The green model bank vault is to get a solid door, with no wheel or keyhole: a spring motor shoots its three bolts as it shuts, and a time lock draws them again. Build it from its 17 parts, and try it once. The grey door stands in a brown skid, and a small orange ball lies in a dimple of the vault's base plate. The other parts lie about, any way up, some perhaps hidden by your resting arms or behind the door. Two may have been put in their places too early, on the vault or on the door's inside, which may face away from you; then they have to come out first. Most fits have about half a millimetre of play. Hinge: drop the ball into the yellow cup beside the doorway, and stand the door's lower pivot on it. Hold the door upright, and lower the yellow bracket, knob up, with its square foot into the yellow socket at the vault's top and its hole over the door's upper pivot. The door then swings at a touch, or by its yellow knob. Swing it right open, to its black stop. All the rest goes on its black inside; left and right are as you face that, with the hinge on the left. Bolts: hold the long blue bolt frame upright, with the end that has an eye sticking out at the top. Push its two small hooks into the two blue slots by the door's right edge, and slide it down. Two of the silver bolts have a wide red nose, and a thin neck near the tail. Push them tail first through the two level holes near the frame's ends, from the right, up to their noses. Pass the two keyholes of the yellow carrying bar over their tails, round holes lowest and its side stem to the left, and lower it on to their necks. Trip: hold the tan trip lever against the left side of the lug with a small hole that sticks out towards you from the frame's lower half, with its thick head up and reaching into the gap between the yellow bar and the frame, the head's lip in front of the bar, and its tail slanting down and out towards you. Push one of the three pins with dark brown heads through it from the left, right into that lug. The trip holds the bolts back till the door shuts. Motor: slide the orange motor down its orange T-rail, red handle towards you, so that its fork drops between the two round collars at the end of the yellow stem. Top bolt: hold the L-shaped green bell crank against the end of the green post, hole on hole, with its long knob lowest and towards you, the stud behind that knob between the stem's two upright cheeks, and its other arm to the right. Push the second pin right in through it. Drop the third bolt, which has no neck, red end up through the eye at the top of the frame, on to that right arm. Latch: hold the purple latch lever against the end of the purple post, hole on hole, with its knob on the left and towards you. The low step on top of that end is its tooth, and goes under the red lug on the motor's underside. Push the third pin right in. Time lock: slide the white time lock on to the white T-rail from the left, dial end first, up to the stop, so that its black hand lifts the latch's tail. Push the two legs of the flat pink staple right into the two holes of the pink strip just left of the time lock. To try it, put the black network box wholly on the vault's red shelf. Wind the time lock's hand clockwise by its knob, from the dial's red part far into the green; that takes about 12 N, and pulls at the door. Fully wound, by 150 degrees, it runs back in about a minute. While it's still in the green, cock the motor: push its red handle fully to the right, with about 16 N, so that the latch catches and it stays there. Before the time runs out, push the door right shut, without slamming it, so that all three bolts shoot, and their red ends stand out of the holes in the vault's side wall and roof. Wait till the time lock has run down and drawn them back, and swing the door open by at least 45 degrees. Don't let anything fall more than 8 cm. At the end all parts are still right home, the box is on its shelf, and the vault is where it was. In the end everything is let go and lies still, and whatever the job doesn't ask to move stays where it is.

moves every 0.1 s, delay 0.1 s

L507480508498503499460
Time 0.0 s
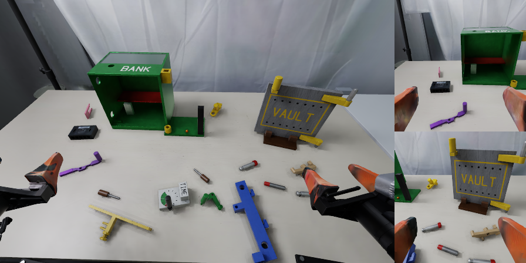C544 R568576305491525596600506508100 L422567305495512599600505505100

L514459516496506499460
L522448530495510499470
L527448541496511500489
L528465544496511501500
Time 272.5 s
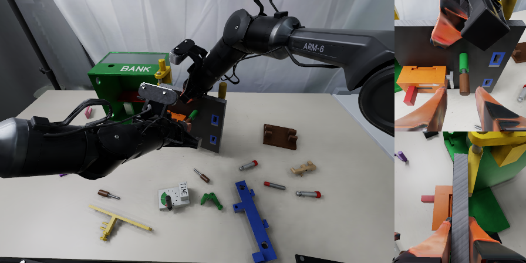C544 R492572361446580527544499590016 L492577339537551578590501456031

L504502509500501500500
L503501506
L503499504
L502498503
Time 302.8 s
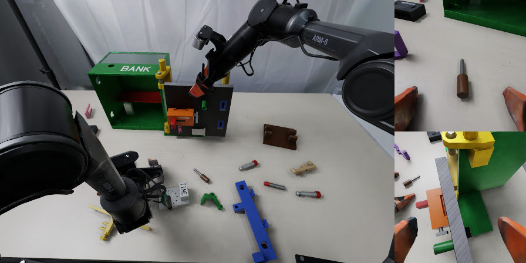C544 R501566370438576521531499595099 L451619335466550580592499539099

R506454534516513507500 L519460498504505480500
R515455537516517506500 L518455499506506478500
R527466535513520504500 L518460499505506479500
R537473534511521502500 L520464500504507480500
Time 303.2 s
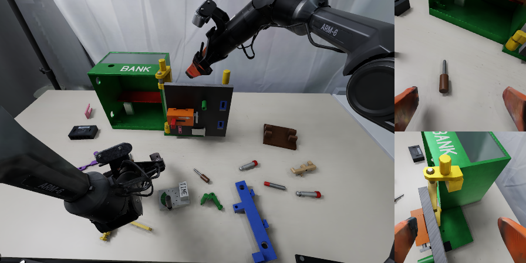C544 R502552380437566541544487589099 L459608333487556582592477530099

R533483526508518501500 L514472501504504486500
R537489522507518500500 L514474501503505486500
R540493521506519499500 L517472500503506486500
R537495518505516499500 L515475500503505487500
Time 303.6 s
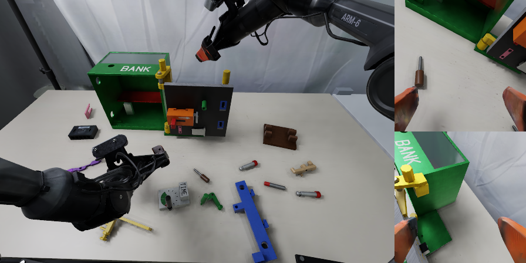C544 R511546386445562556558480579099 L466601331503557582590464523099

R541494517506517499500 L517475500502506487500
R545494516507518499500 L519474499501507487500
R541495514506517499500 L518475500502506488500
R544495512507517498500 L520474499501507489500
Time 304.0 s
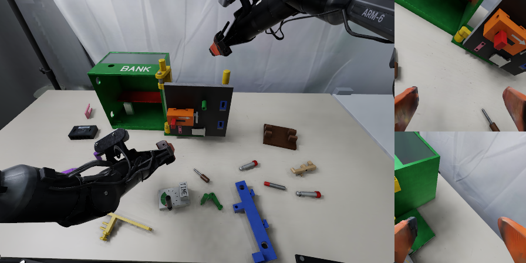C544 R522543390456558568570475567099 L474596329520558579587452514099

R547495510508517498500 L524472499501508488500
R545496509508516498500 L523472499501508489500
R547496507508516498500 L524472498501509490500
R549495504509516498500 L525471498500510491500
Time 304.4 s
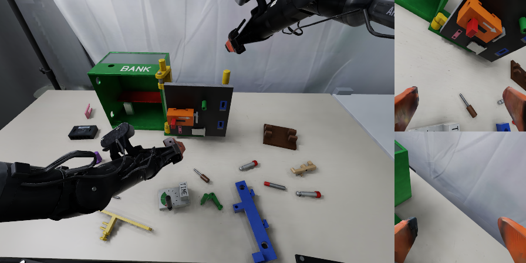C544 R536541392471553579581470550099 L483590325537558573582443503099

R547496502509515498500 L524471498500510492500
R548496499510514498500 L523473498499510494500
R548496495511513497500 L522475498499511496500
R548497493512513497500 L522475498499511497500
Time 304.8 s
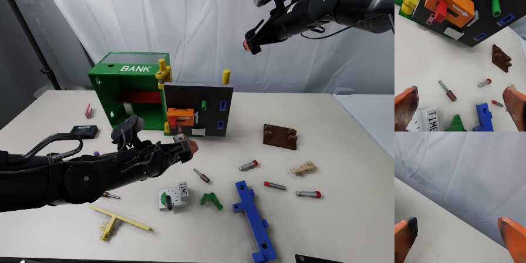C544 R550540391484546587587464534099 L492585321551560562579439493099

R545499487513510497500 L518477500499510500500
R542502481513508497500 L515480503499509502500
R540505477513506497500 L512482505499508505500
R529509472513502499500 L508485509499506508500
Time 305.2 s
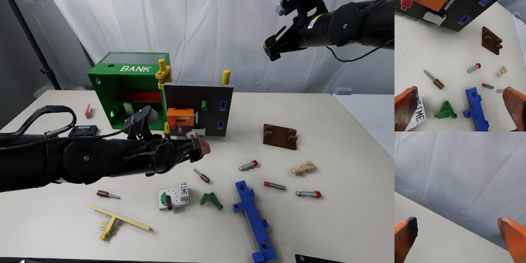C544 R562541386494536593589459522099 L497581318557564551579441485099

R519513467512497499500 L503489514499504510500
R511515464511494500500 L499493517499502511500
R500519464508490501500 L496494521500501511500
R491521465505488503500 L495495524500499511500
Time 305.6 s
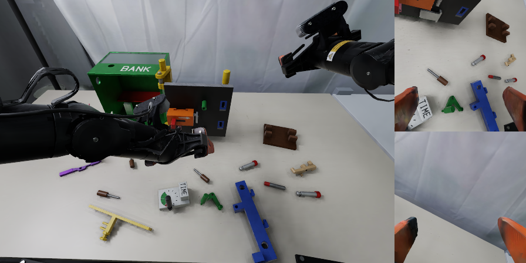C544 R569545374492524597588456518099 L498580320550575543586454479099

R486523465503487504500 L493495526500497511500
R488518475502490503500 L496494522501497507500
R486518475500490504500 L494494524502496507500
R484521473498489505500 L493494528502495508500
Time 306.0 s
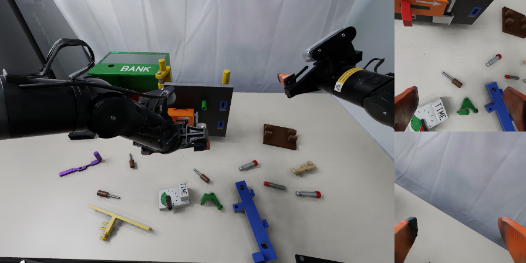C544 R566551364481520596587459526099 L495581324538583542592467480099

R481525468497488506500 L490495532503494510500
R484520475498490505500 L493494527503495506500
R483519475497490506500 L492495528503495506500
R482520472496489507500 L491494532503494507500
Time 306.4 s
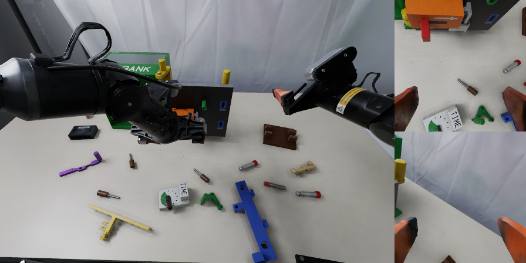C544 R561557356469521593586465537099 L491582331525587543597480483099

R478524467495487508500 L489494536504493509500
R483520474496490506500 L492494529504494505500
R482518473495490506500 L491495530505493506500
R480519470494489507500 L490495535505492507500
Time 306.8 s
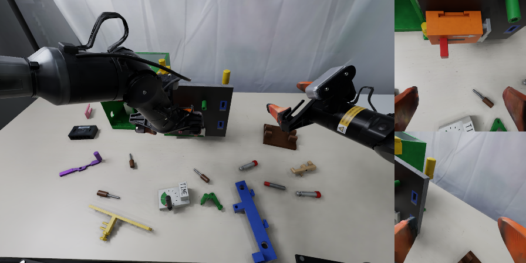C544 R555563347458522588584472547099 L487582339512588545599493487099

R477521466493488509500 L488495539506491508500
R476521463492487510500 L492495530505493504500
R477519464491487510500 L497495518504496500500
R479516468492488509500 L502494511503498497500
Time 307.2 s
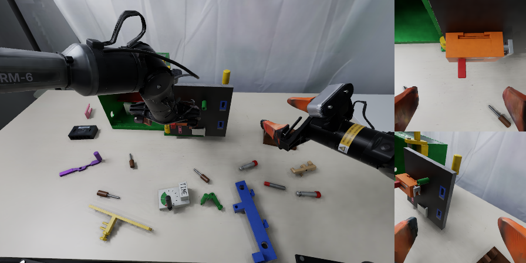C544 R548568337445524580579484559099 L483582346499588548600504493099

R484512476494491507500 L504494509503498496500
R487510479495493506500 L504494509503498496500
R489509481495494506500 L504494509503498496500
R489508481494494506500 L504494509503499496500
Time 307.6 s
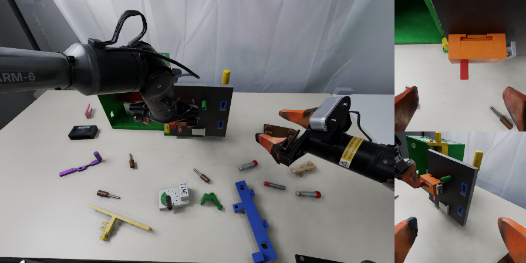C544 R544571331437524574575492566099 L482582347499588548600505494099

R490507483495495505500 L505495508503499496500
R492506485496495505500 L505495508503499496500
R493506487496496504500 L505495508503499495500
R493506487496496504500 L505495508502499495500
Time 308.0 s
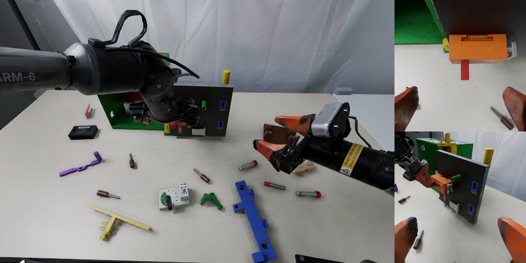C544 R541571327433524571572497569099 L482582347499588548600505494099

R493507487496496504500 L505495508502499495500
R493506487496496504500 L505495508503499495500
R495505490497497503500 L505495508503499495500
R496505493497498503500 L506495507502499495500
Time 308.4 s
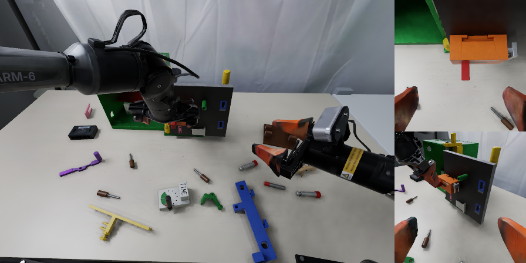C544 R540572325431524568570500571099 L482582347498588548600505494099

R498504494498499502500 L506495508502499495500
R498504495498499502500 L506495508503499496500
R498504495498499502500 L506495507502499496500
R498504495 L505495507502499495500
R498504496 L506495507503499495500
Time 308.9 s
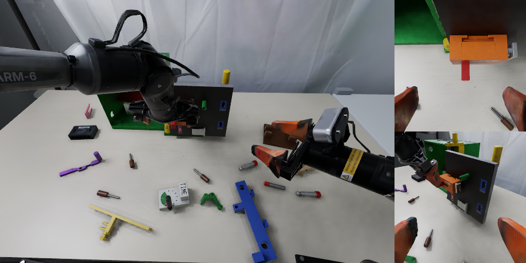C544 R540572325430524568570500572099 L482582347498588548600505494099

R498504496 L506495507503499495500
R498504496 L506495507503499495500
R498504496498499502500 L506495507503500495500
R498504496498499502500 L506495507503500495500
R499503497 L506495507503500495500
R499503497 L506495507503500495500
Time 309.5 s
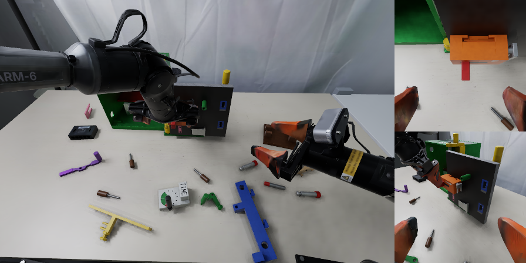C544 R539572324430523568570501572099 L482582347498588548600505495099

R500504497 L506495507503500495500
R500504497 L505495507502500496500
R499503497 L504496505501499497500
R499504497 L503497503
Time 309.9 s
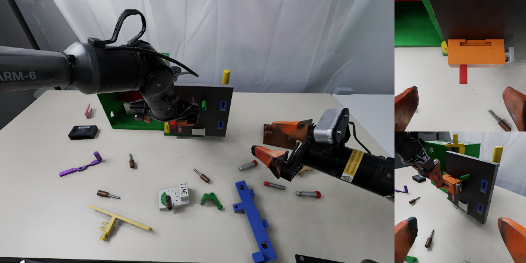C544 R540572324430523568570501572099 L483581348500587550600503494099

R499504497 L503498502
R499504497 L502499501
R499504497 L502499501
R499504497 L502499501
R499504497 L502499501
R499504497 L502499501
R499503498 L502499501
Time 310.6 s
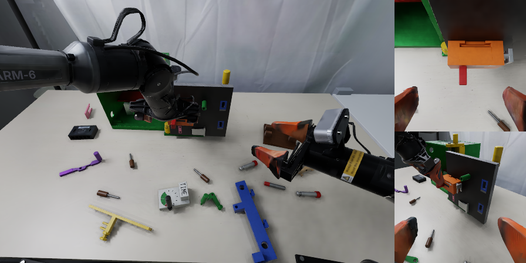C544 R540573324430523567570502572099 L483581348501587550600502495099

R499502499 L502499502
L501499502
hold
hold
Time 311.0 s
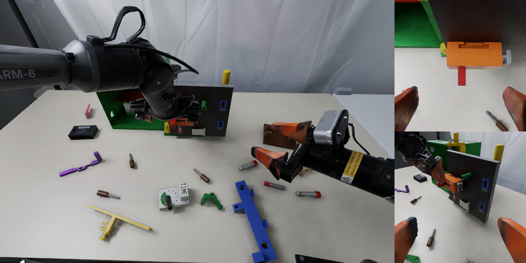C544 R539573324430523567569502572099 L483581349501587550600502495099

hold
L501509505501500500460
L502516510501500500460
L501515509501500500460
L499517508500500501461
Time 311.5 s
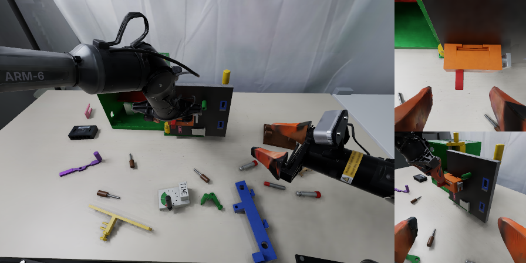C544 R539573324430524567569503572099 L484584351502586550600500496053

L498516508500500502474
L498516508500500502490
L498511505
L498509505
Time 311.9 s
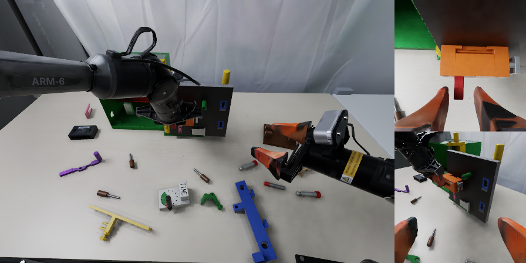C544 R539573324430524567569503572099 L485588353502587550600500496028

L498508505
L498509505
L498509504
L498508504
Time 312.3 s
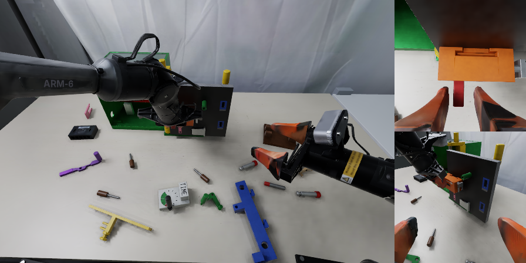C544 R539573324430524567569503572099 L485590354502587550600500496028

L498508504
L498507503
L498504502
L498502501
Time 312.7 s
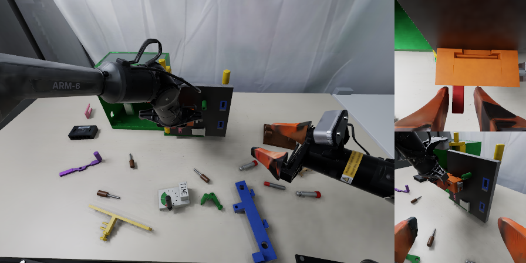C544 R539573324430524567569503572099 L485592355501587550600500496028

L498501501
L498501501
L498501501
L498501501
L498501501
L498501501
L498501500
hold
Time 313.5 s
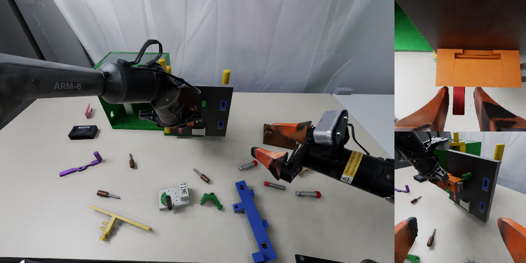C544 R539573324430524567569503572099 L485592356501587550600501496028

hold
L499501500501500501473
L499501500501500501473
L500500500501500500488
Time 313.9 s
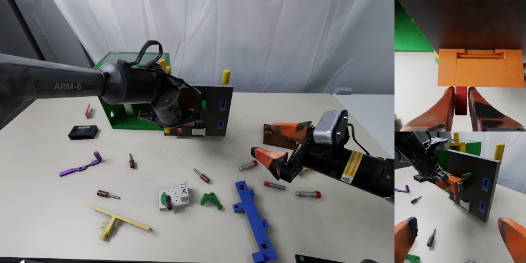C544 R539573324430524567569503572099 L484593356500586551600502496012

L501500500500500500489
L501500500500500500489
L501500500500500500489
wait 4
L502497501501500499490
L503495503502500498490
L504492504503500498490
L505490505503501497490
L505488505504501497490
L505486505504501497490
L505483505504501497490
L505481505504501497490
L505479505504501497490
L505476505504501497490
L505474504504501497490
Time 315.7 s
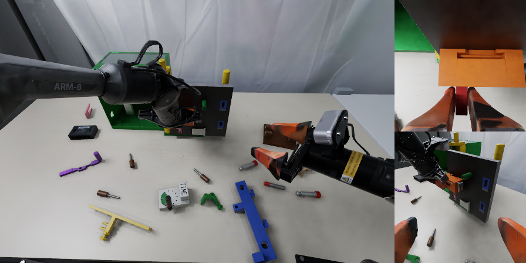C544 R539573324430524567569503572099 L484592356500586550600503496012

L505472504504501497490
L504470504504501497490
L504469504504501497490
L504469504504501496490
